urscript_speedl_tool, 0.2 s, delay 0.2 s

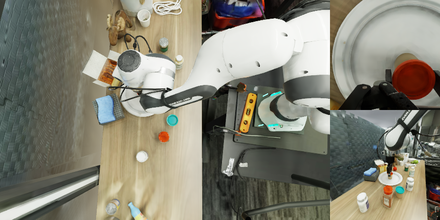R -109 882 237, 0 100 1, 31 0 -95, 51. Camera 932, -1 99 17, 100 1 0

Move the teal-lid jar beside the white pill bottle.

speedl(in_tool([0.002, 0.000, 0.001, 0.02, 0.00, 0.00]), a=5)
rq_move(0)
